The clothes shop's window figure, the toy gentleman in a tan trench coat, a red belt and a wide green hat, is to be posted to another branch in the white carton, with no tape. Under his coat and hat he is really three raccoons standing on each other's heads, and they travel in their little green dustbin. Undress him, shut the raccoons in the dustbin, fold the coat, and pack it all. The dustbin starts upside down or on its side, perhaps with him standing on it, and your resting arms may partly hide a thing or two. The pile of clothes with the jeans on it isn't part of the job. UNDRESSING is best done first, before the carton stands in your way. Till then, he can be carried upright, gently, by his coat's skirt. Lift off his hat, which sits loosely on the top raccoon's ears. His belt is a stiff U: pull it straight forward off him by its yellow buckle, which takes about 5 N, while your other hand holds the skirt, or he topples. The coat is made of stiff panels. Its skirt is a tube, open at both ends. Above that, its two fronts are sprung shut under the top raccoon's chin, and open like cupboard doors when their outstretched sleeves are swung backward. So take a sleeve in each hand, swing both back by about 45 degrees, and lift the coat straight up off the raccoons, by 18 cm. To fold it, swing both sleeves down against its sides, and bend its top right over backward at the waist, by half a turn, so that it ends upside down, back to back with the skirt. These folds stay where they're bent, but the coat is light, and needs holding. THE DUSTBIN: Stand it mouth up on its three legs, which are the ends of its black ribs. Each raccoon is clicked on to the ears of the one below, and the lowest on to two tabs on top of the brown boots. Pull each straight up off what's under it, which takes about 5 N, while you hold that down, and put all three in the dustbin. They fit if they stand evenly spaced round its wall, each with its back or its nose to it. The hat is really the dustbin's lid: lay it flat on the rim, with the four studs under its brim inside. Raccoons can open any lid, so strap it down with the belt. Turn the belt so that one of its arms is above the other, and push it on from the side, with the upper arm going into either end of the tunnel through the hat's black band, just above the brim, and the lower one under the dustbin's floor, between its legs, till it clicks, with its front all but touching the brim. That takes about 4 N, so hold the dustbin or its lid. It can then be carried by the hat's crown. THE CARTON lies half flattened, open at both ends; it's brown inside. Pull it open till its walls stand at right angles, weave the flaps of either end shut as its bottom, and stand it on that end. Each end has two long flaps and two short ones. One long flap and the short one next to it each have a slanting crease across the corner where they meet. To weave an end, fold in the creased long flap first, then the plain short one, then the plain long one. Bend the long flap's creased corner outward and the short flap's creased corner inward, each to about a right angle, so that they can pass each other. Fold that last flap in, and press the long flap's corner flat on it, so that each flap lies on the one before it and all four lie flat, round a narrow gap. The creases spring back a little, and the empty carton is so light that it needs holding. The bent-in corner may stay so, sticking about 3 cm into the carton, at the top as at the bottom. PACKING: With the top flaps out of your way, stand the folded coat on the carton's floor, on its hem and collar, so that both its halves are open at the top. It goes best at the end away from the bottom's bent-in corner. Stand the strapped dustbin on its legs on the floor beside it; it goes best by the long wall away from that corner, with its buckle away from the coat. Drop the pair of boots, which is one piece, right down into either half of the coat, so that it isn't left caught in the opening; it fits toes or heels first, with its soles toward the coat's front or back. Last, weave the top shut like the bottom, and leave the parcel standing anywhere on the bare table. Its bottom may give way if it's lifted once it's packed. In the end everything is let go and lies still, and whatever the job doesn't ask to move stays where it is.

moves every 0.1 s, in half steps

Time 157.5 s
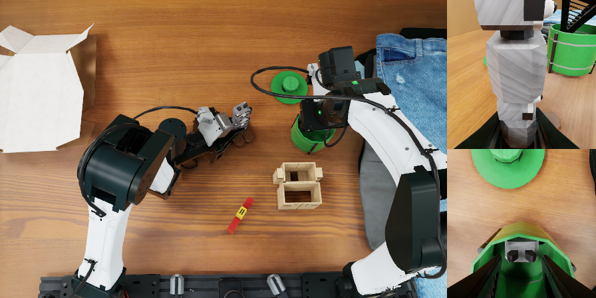C571 R555699336497596527599500513037 L514706336586518547548500412027

R499402527518498503500
R501396517515498503500
R503388513514498501500
R490384516511496501500
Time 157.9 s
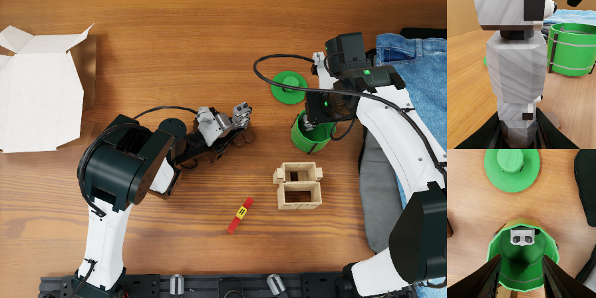C571 R555686336497596527599500513037 L514706336586518547548500412027

R479384518507494499500
R440400519504486499508
R406418519500478497508
R372448516492470496500
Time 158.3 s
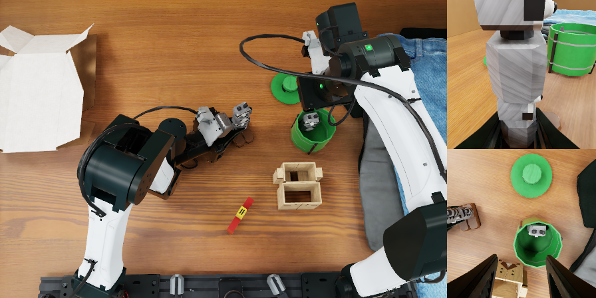C571 R545671336495597524597500523045 L514706336586518547548500412027

R362464516488470495500
R363478513489472499500
R367486512490472503500
R387498508491476502500
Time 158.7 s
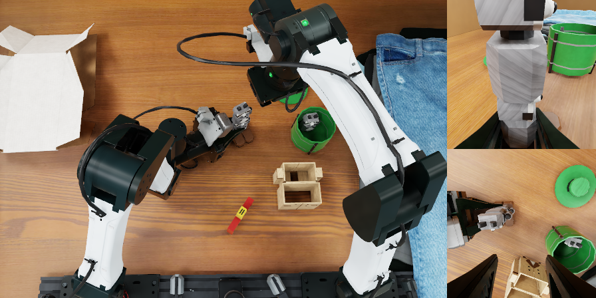C571 R525669336494599514592500539045 L514706336586518547548500412027

R400508508493476504500
R424510506495482504500
R444506505495486504500
R476510502496494498500
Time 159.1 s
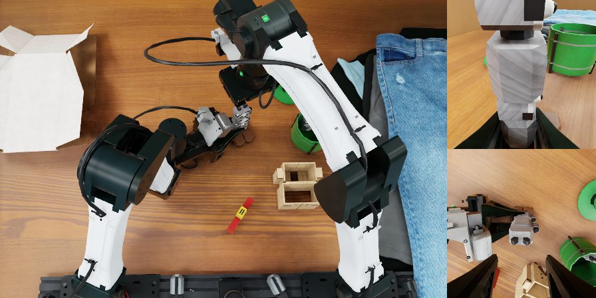C571 R513672337494599508588501548045 L514706336586518547548500412027

R496518501496500493500
R502516499498500494500
R500512500
R500510497
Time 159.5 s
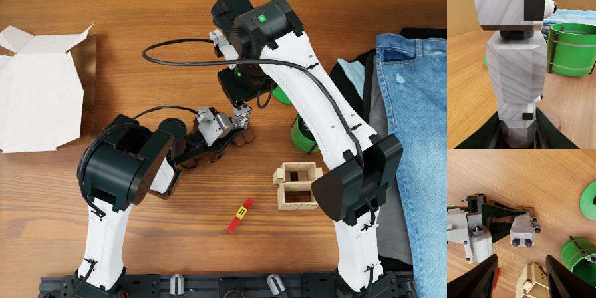C571 R512673337495600507588501548045 L514706336586518547548500412027

R500510497
R499508498
R500508497
R499508498
R499508498
R499508498
R499508498
R499508498
R499508498
R499508498
R498518501
R495526504498502494500
R496546501494502492500
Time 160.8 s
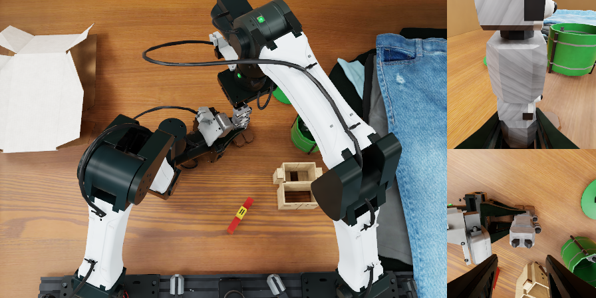C571 R513674336495600506588501548045 L514706336586518547548500412027

R496562501491504492500
R497558500492504494500
R499544498496504495500
R497526500
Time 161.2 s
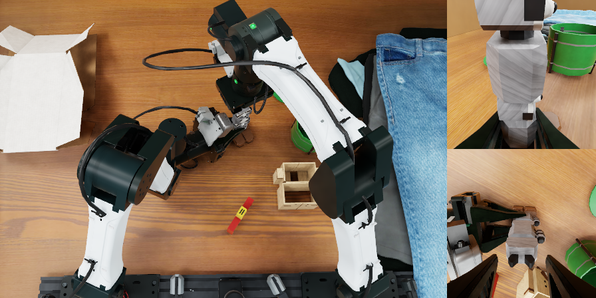C571 R512681336497600503588501547045 L514706336586518547548500412027

R497516500
R500518497499502496500
R502526493495500494500
R501520494496500495500
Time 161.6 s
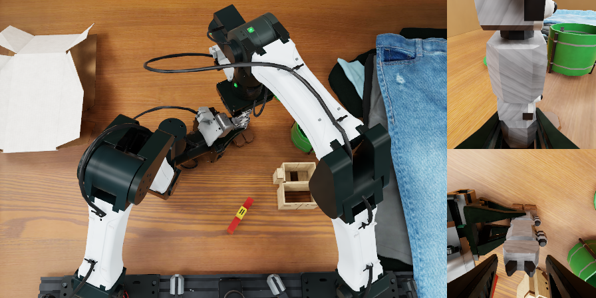C571 R513685336499600501589501546045 L514706336586518547548500412027

R499514498
R497512500
R496510501
R496510501
R496510501
R496510501
R496510501
R496510501
R496510501
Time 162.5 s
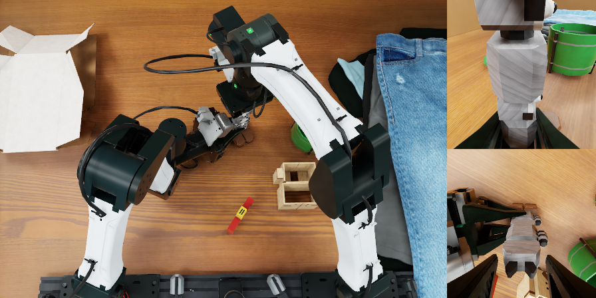C571 R513685335499600501589501546045 L514706336586518547548500412027

R498510501
R500510503
R501506502
hold
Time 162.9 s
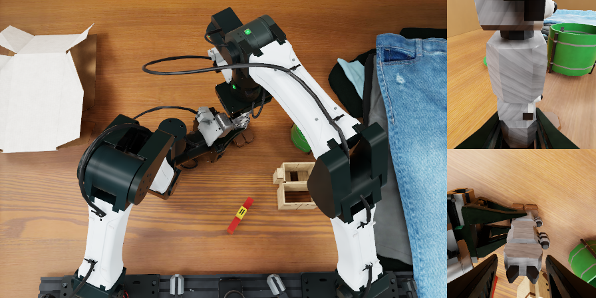C571 R513686335500600500589500546045 L514706336586518547548500412027

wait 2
R497500503501500502500
R492496506504498505500
R491488502504496507500
R492480496502496509500
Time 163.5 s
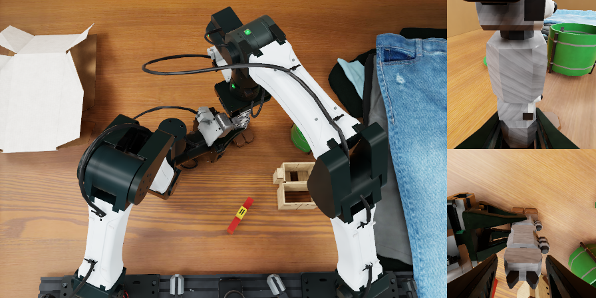C571 R512686336499600502589500546045 L514706336586518547548500412027

R492480494502496509500
R491478495502496509500
R499490493500498503500
R505502493497500497500
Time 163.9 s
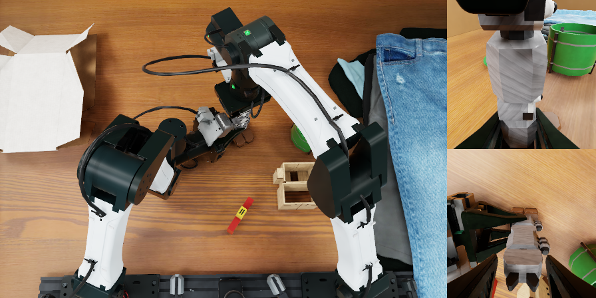C571 R512687336499600502589500546045 L514706336586518547548500412027

R505500493497500497494
R503498495499500498494
R502498496499500498488
R502498496499500498488
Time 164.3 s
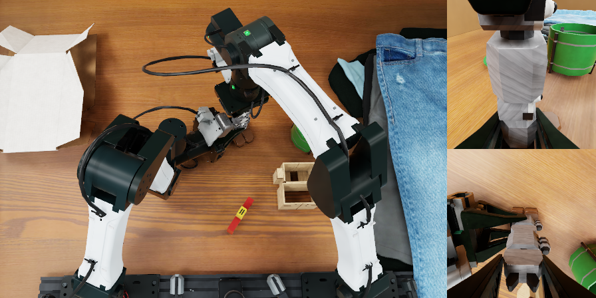C571 R512687336499600502589500546034 L514706336586518547548500412027

R502498496499500498488
R502498496497500500488
R499498496497500500494
R499498496498500501494
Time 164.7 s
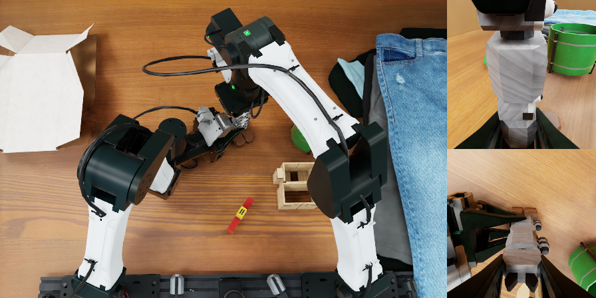C571 R512687336499600502589500546032 L514706336586518547548500412027

R500498497498500501494
R501498494497500500504
R501498494
R499498496 L500502500
R495484504503500503500 L497506500498498501500
R490468513507500505500 L496510501497496503500
R492458512507500505500 L491518502495494504500
R493448511508500506500 L490524503493492504500
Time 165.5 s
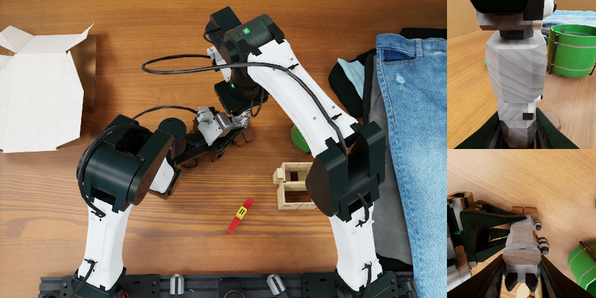C571 R512686336500600501589500546032 L514706337586517548548501412027

R495424509513500510500 L490530501491492505500
R495398507519500513500 L489536499490492506500
R498390507520500515500 L489532499491494505500
R501390504521500516500 L492522499494496502500
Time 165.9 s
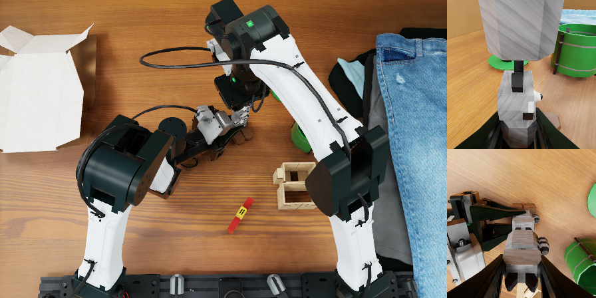C571 R512679337499600504589500546032 L513706338585518550550501414027

R518412500516510513500 L503494503503500497500
R539432496511520509500 L508470509510502494500
R560446491508546509500 L510460512515504493500
R583456490503572510500 L513458513515506493500
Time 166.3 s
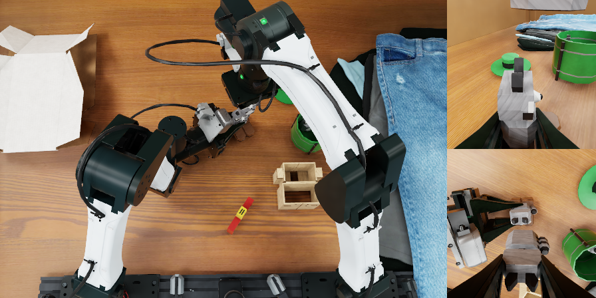C571 R517674335498600505593500536032 L514703339585514550550503414027

R603464489503596510500 L511468507510506494500
R611468486505610512500 L508478501507506496500
R617478481502618512500 L502516483494506502500
R615488479502622509500 L494548468484506506500
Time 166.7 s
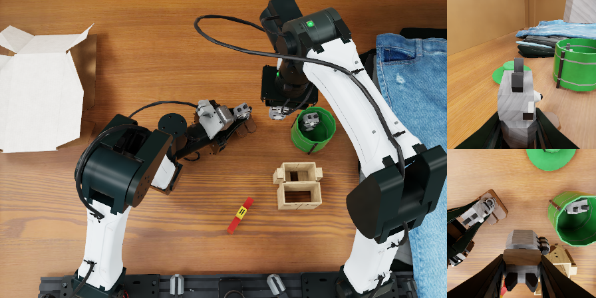C571 R534675333499600504599502483032 L514701340586512550550505413027

R611500480502620509500 L493546470484504506500
R605508480502618509500 L494542474485504504500
R585504483504596507500 L496534480490504503500
R563496489505574506500 L497532481490504503500
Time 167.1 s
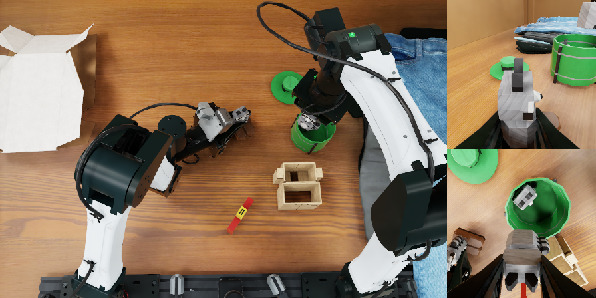C571 R549681330500600502575501434032 L514702339586514549549503413027

R527494488503542503500 L497532481490504503500
R503496487498518501500 L497532481490504503500
R498490491500508500500 L497532481490504503500
R501488494 L497532481490504503500
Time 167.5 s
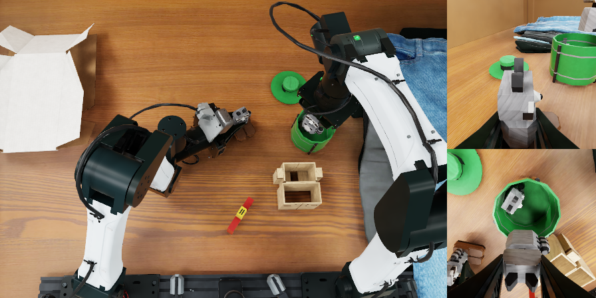C571 R551682329500600501567500426032 L514703338586514549549503413027

R500488497 L497530484491504502500
R500488497 L498526488493502504500
R500488497 L499520493494500502500
R500488497 L499516496
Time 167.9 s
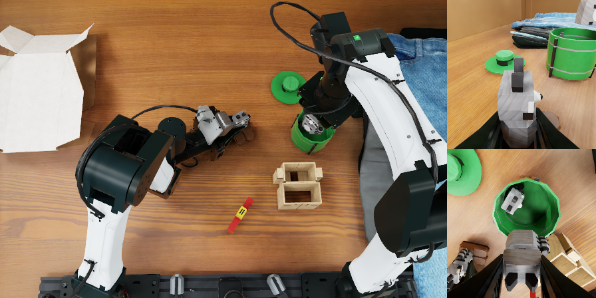C571 R551682329500600501566500425032 L514705337587516547548501412027

R500488497 L497512497
R500488497 L497512497
R500488497 L497512497
R500488497 L497512497
R500488497 L499512498
R500488500 L499512498
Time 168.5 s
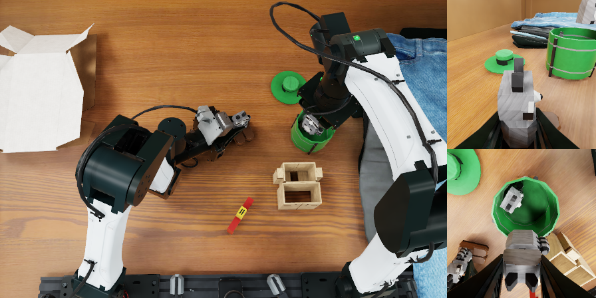C571 R551682329500600500566500425032 L514705337587516547548501412027

R500490500 L499512498
R501492502 L499512498
R501492502 L499512498
R501492502 L499512498
R501492502 L497508500
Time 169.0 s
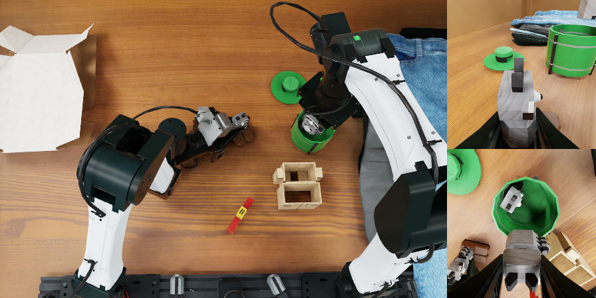C571 R551682328500600500566500425032 L514706336586517547548500412027

R501492502
R501492502
R501494502
R501496502
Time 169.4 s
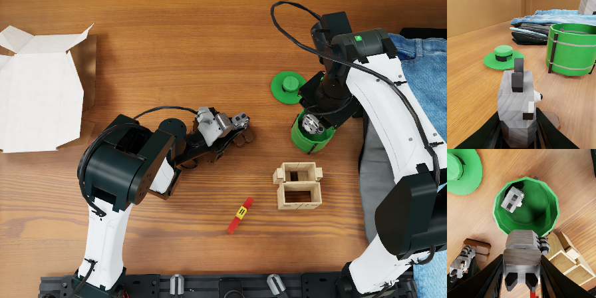C571 R551681328500600501566501425032 L514706336586518547548500412027

hold
hold
R508498506503502500500 L500498500500500500529
R516500513504506502500 L500500500500500500529
R520502512506508501500 L500502500500500500515
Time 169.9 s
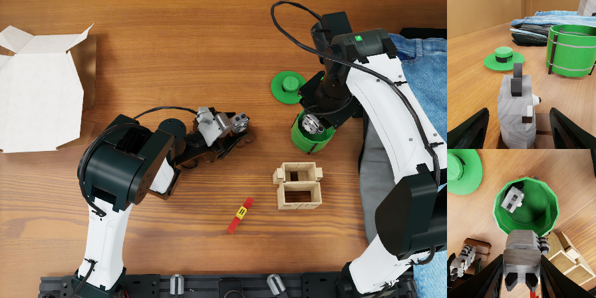C571 R551681328500600501566501425032 L514706336586517547548500412055

R522506508504510502500
R521508506504510502500 L500504500
R517510502501508502500 L500506500
R511512501 L498494501500500500500
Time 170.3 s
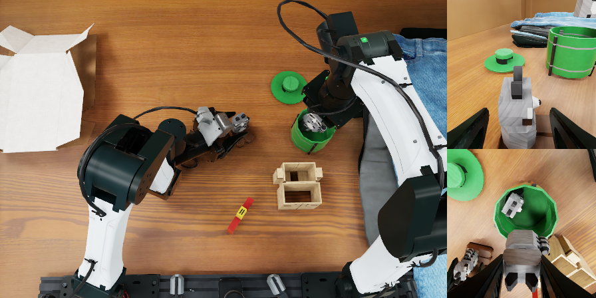C571 R553681329500600504564503423032 L514705336587516547548501412055

R510512499 L498484501504500499500
R508518501 L485476494
R508522501 L471468487506500498500
R507532499 L448460475507502499515
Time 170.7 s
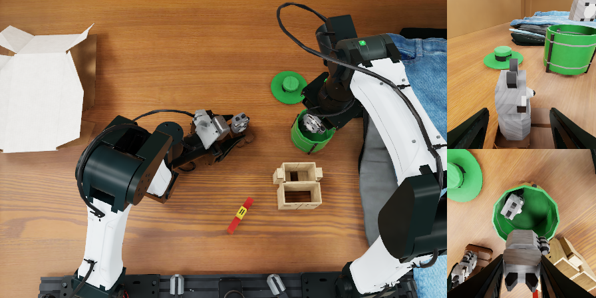C571 R553683330500600504564504423032 L511705334586517548548500412059

R506538498 L433452470509506498515
R503546497497502500500 L434452459509516498507
R502552496494502499500 L444456448510526497500
R500552497 L466464453510528497500
